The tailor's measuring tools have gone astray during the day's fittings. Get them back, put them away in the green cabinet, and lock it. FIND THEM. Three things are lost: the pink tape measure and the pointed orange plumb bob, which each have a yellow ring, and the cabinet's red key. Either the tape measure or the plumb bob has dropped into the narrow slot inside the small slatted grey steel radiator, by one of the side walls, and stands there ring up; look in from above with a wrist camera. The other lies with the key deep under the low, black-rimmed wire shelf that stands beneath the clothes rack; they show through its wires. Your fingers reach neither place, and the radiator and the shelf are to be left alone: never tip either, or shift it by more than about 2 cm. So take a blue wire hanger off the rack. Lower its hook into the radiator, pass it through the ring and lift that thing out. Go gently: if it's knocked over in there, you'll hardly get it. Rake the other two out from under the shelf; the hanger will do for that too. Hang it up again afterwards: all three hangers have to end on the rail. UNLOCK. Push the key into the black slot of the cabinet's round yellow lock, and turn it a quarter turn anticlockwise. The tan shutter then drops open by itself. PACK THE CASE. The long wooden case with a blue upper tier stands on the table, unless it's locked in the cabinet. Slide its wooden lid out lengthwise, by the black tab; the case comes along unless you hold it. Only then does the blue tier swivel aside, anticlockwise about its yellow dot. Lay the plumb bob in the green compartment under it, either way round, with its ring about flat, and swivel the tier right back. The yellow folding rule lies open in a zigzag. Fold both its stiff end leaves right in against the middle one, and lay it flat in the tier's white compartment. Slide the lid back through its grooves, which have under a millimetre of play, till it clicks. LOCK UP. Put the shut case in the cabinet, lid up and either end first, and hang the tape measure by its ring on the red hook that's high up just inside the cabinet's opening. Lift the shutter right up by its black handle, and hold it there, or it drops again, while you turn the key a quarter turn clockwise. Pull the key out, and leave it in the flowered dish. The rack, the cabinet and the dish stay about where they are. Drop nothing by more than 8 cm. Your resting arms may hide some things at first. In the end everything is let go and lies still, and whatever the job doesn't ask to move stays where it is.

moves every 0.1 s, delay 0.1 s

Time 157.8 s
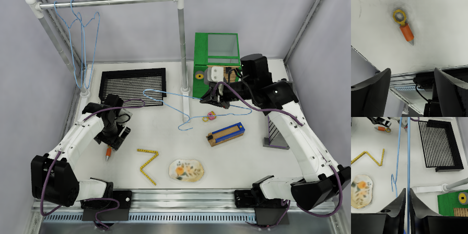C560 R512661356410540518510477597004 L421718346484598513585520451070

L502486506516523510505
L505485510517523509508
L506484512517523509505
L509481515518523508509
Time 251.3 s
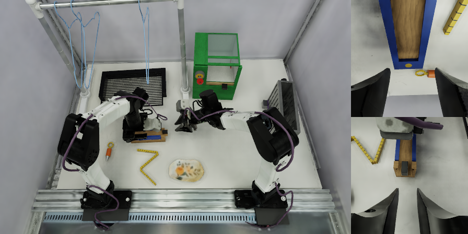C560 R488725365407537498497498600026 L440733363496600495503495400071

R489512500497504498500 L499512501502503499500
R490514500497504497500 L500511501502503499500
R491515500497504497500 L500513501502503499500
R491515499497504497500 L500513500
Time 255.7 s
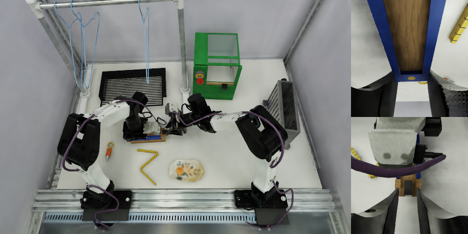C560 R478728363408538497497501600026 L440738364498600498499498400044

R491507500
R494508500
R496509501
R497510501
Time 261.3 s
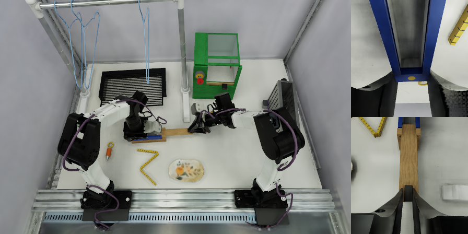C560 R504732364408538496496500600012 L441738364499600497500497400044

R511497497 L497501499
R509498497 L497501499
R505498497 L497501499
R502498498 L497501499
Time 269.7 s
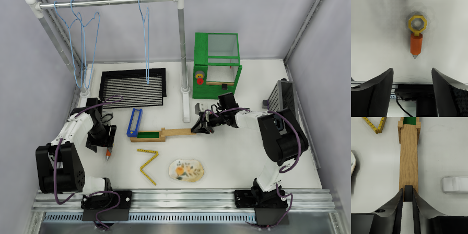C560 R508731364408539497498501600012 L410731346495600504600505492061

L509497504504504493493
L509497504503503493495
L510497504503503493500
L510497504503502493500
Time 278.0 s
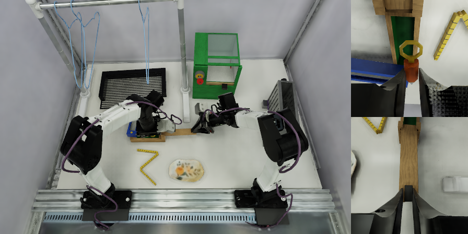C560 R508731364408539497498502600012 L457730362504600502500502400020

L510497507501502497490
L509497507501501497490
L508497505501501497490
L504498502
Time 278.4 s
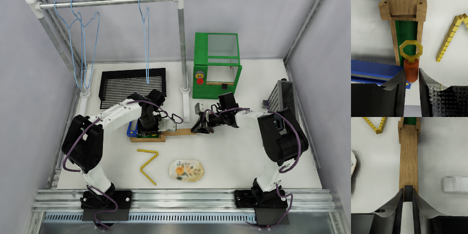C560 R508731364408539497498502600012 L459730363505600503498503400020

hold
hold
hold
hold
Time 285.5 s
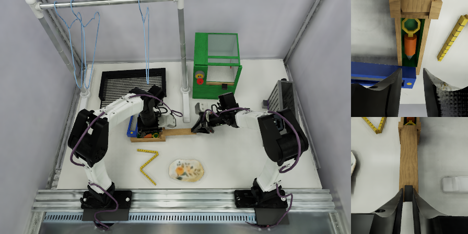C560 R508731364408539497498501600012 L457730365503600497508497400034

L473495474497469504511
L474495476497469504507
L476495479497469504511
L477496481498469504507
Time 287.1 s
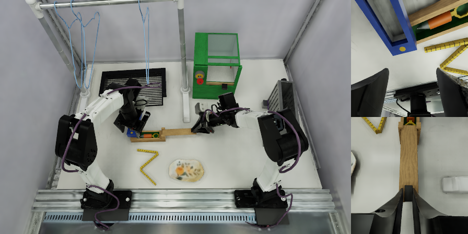C560 R508731364408539497498501600012 L442725363503600500592497460075

L492501503497481504500
L491501504498482504500
L491500504498483504500
L491501501498488503500
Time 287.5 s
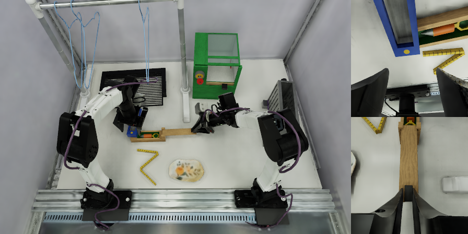C560 R508731364408539497498501600012 L441725366503600500597497476075

L492501499497492503500
L492502497497495503500
L493502496497496503500
L493502496498497503500
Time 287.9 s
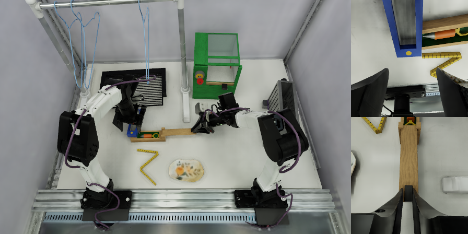C560 R508731364408539497498501600012 L441725367503600500598497482075

L493501496498497503500
L494501496498498503500
L495501496498498502500
L497501497
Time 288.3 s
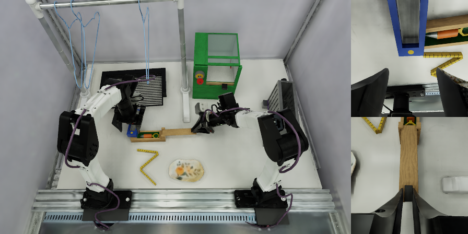C560 R508731364408539497498501600012 L440725366501600499599499484075

L498501499
hold
hold
hold
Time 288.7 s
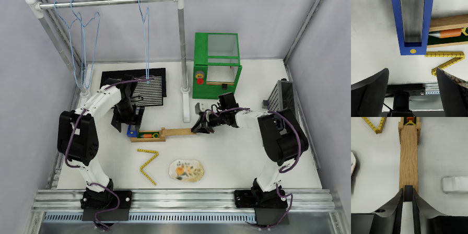C560 R508731364408539497498501600012 L439725366500600498599500485075

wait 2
L501511499
L502519499
L502526498500499500500
L502523499
L503520501
L503517503
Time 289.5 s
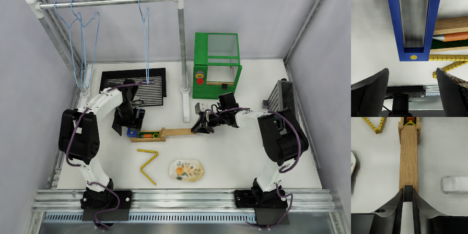C560 R508731364408539497498501600012 L438730364499600495599500486075

L502517502
L502516501
L502515501502500500493
L502514501502500500493
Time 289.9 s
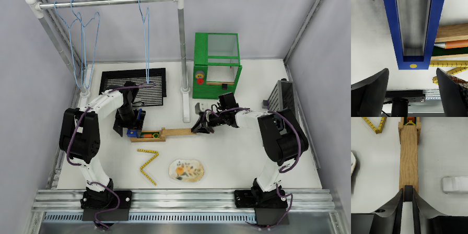C560 R508731364408539497498501600012 L438734364500600496599500486075

L502514501501500500495
L502513501
L502511500
L501508499
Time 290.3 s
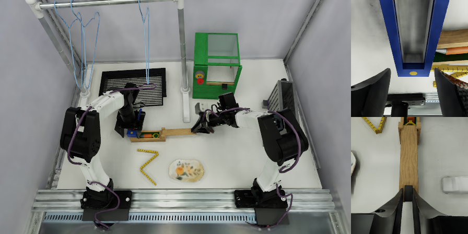C560 R508731364408539497498501600012 L439736365500600496599500487069

L501506499
L501505499
L501505498
L501505498501501500495
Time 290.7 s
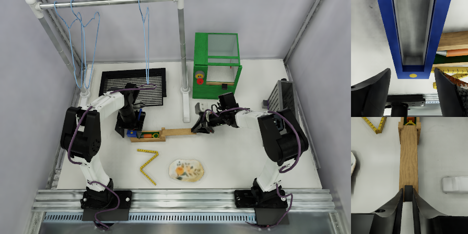C560 R508731364408539497498501600012 L439737365500600496599500487069

L501504499501501500495
L502502500
L502500502
hold
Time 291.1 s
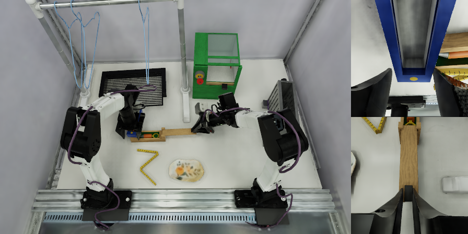C560 R508731364408539497498501600012 L438738364500600496599500487065

hold
L500499499500500500460
L500499499500500500460
L500499499500500500460
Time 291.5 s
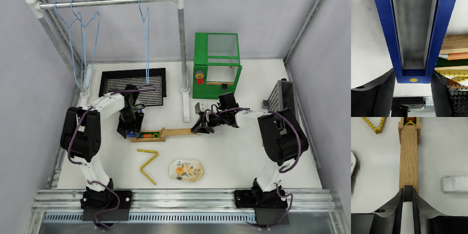C560 R508731364408539497498501600012 L439738365500600497599500487048

L500499499500500500460
L499499499500500500460
L499499499500500500460
hold
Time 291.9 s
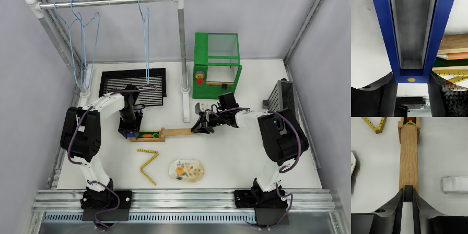C560 R508731364408539497498501600012 L439738365500600497599500487044

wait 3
L500499500500508500490
L500499501500516500490
L499499501500523500490
L499499501500527500490
L499499501500529500490
L499499501500530500490
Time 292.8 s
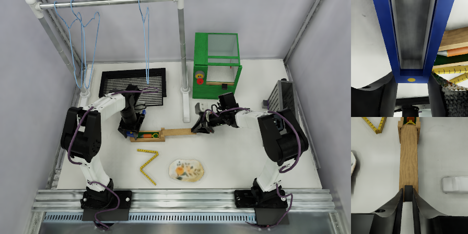C560 R508731364408539497498501600012 L439738365500600497595499470044

L499499501500530500490
L499499501500531500490
L500499501500531500490
L500499501499531500490
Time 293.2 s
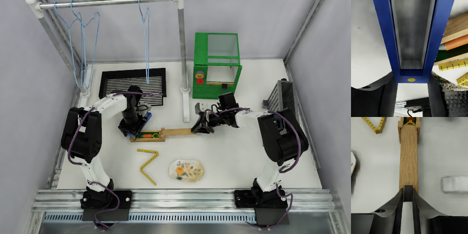C560 R508731364408539497498501600012 L439738365499600497584499446044

L500499501499531500490
L500499502499531500490
L500499501499531500490
L500499501499531500490
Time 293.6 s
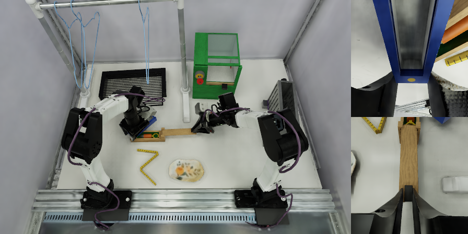C560 R508731364408539497498501600012 L439738365499600497567498426044

L500499501499531499490
L500499501499531499490
L501499501499531499490
L501499500499531499490
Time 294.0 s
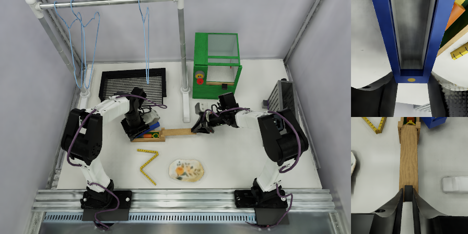C560 R508731364408539497498501600012 L439738365498600497545498411044

L501499500499531499490
L501499500499532499490
L501499500499532499490
L501499500498532500490
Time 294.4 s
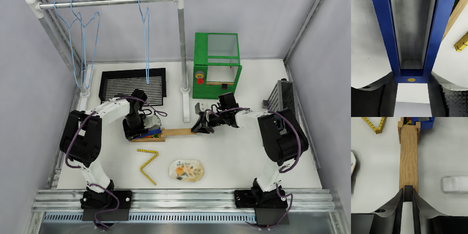C560 R508731364408539497498501600012 L439738365498600498520498402044

L501499499498523500490
L501499499498515500490
L501499498498509500490
L501499498498506500490
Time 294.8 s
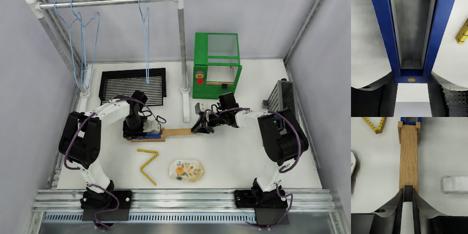C560 R508731364408539497498501600012 L439738366497600498500498400044

L501499497498504500490
L501499497498503500490
L501499497
L501499497
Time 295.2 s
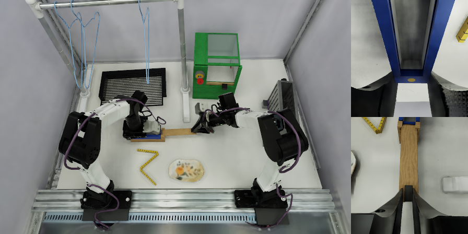C560 R508731364408539497498502600012 L439738366497600498497498400044

L501499497
L501499497
L501499497
L501499497
L500499498
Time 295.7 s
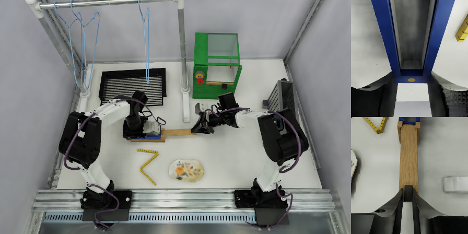C560 R508731363408539497497503600012 L439738366497600498496498400044

R500500502
R500500503
R500500502
R500500502
R500500502
R500500503
R500500503
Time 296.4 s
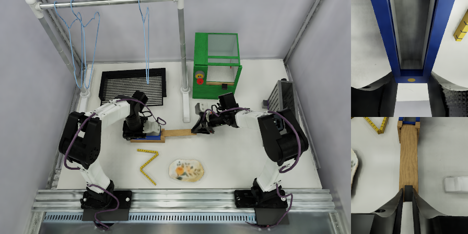C560 R508731363408539496497503600012 L439738365496600497496497400044

R500500502
R500500502 L501500501500500499525
R500500503 L501500501500500499525
R500500503 L501500501500500499523
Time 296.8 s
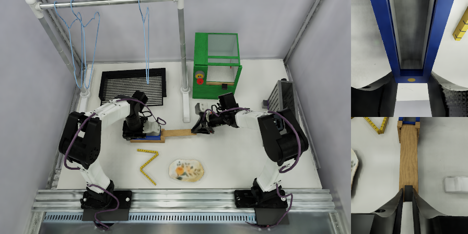C560 R508731363408539496497503600012 L439738365496600497496497400044

L502500506503498499500
R500501497 L503501509505497499500
R500501497 L503501510505497499500
R500501497 L503500509505497499500
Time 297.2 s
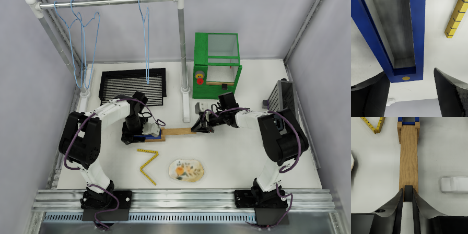C560 R508731364408539498498500600012 L439738363496600493493493400068

R500501497 L502484508504498499500
R500501497 L501467505503498500500
R500501497 L505460496
R501501497 L508459483500499500500
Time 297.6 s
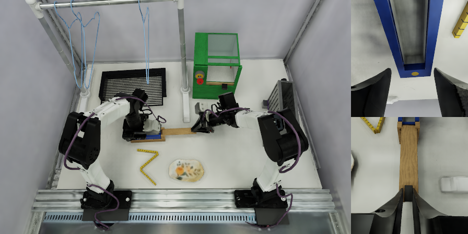C560 R508731364408539498498500600012 L440736366498600497494496400068

R501501497 L513476465498500501506
R500501497 L517490455496500501506
R500501497 L517500454496499501505
R500501497 L514508450495498501505
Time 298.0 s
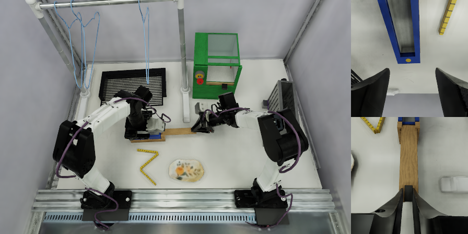C560 R508731364408539498498500600012 L447725361500600502492502400073

R501501497 L513511449495497501505
R500501497 L512511453496496501500
R500501497 L512511453497496500506
R500501497 L510511455497496499505
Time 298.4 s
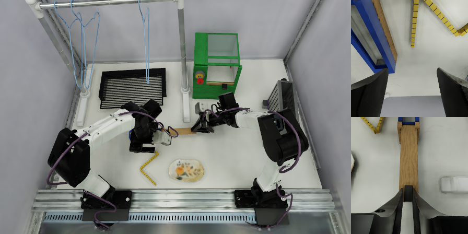C560 R508731364408539498498500600012 L453726347500600499490499401078

R500501498 L507511457498496499500
L504509469498496499500
L502509474499496500505
L501510477498496500505
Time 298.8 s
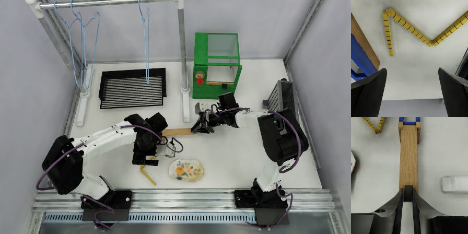C560 R508731364408539498498501600012 L457728336501600498490499401083

L499510477498497501500
L499509478
L499508482
L498508484
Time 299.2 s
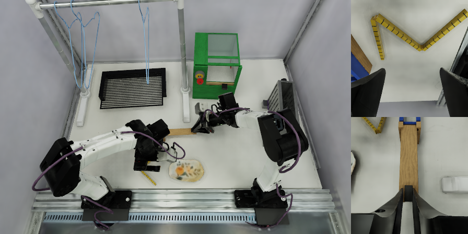C560 R508731364408539498498501600012 L458729332502600498491498400086

L497508485
L496508485
L496508485499498500500
L496508487
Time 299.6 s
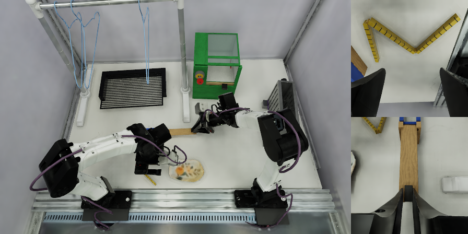C560 R508731364408539497498501600012 L459729328502600498492498400086

L496507491
L495506494
L495506495
L495506495
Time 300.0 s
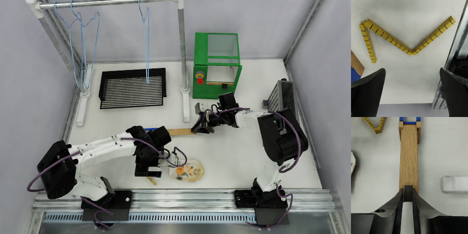C560 R508731364408539497498501600012 L459729327503600499492499400086

L495507495
L495505495
L497503497
hold
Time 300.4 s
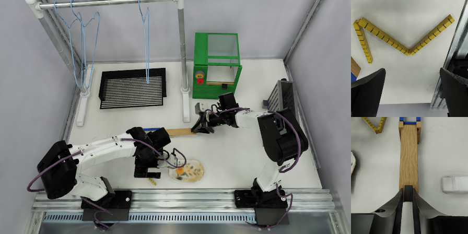C560 R508731364408539497498501600012 L458731325502600497493498400086

hold
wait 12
L501511501499499500500
L502520502500498500500
L503526503500497500500
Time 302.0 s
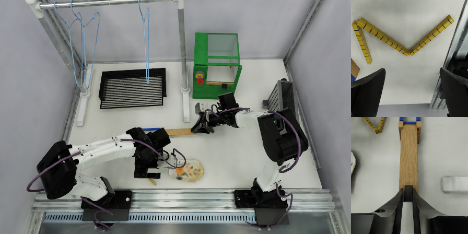C560 R508731364408539497498501600012 L458731325502600497493498400086

L505521504
L506519505
L506516505
L504516504500498500500
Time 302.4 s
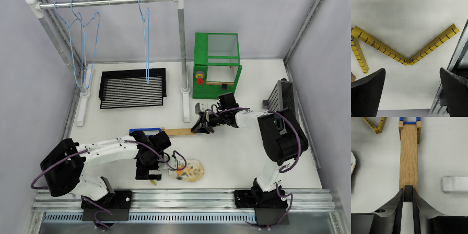C560 R508731364408539497498501600012 L458738325502600497494498400086

L502515503
L502514503
L501513502
L500513502
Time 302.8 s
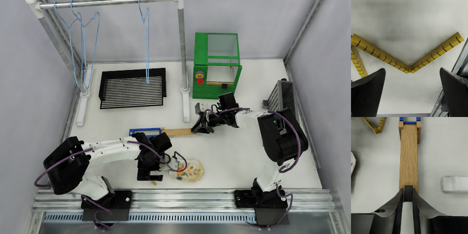C560 R508731364408539497498501600012 L459741325503600498495498400086

L500513502
L500510502
L500507502
L500505502
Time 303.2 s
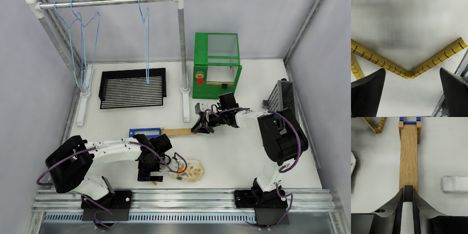C560 R508731364408539497498501600012 L459744325503600498495498400086

L499504502
L499504501499498502460
L498504501499498502460
L498504501499499502460
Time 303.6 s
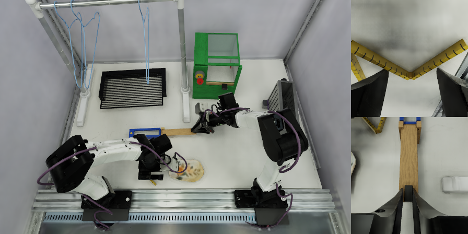C560 R508731364408539497498501600012 L459744326503600498495498400062

L500502502500499501460
L501500501500499500460
L501500502500499500470
L501499502501500499493
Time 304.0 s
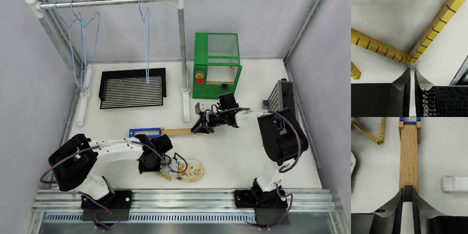C560 R508731364408539497498502600012 L459745325501600497496497400003

L501499502
L501499501
hold
hold
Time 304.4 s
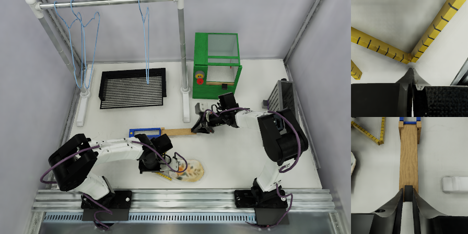C560 R508731364408539497498502600012 L459745326502600497497497400000

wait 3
L500499500500500500514
L500499500500500500509
L500499500500500500507
hold
hold
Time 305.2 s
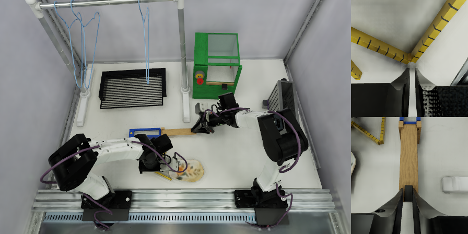C560 R508731364408539497498502600012 L459745326502600497497497400008

hold
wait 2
L501499500500500500507
L501499501500500500507
L501499501500500500505
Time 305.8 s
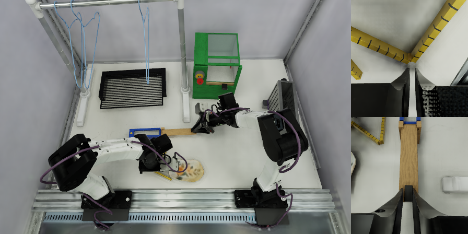C560 R508731364408539497498502600012 L459745326502600497497497400010

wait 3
L501491501
L502483501
L502474501500500500529
L500469500500500500529
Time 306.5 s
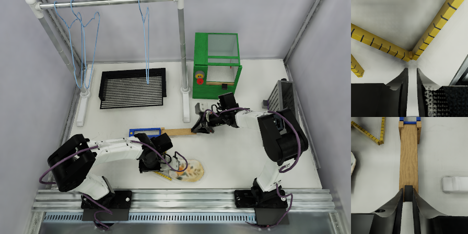C560 R508731364408539497498502600012 L460743326503600498497498400017

L497468498499500501540
L494468495498500502540
L494478495498500503540
L494487494498500503522
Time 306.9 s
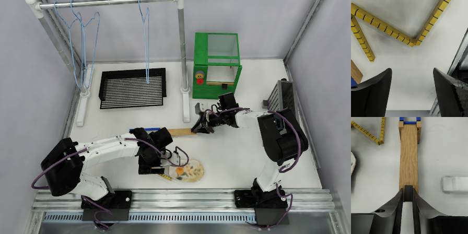C560 R508731364408539497498502600012 L461733328505600500497500400074

L494496494498500503506
L495499495498500503500
L497499497
L498499497
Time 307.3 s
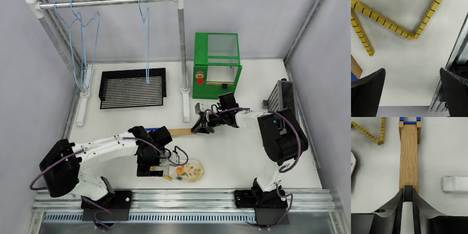C560 R508731364408539497498502600012 L460731327503600498497499400087

L499499498
hold
hold
hold
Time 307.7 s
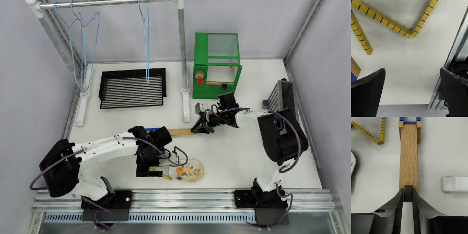C560 R508731364408539497498502600012 L459731326502600498497498400087

hold
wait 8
L512509501500495500500
L522517501500491500500
L528521502500488500500
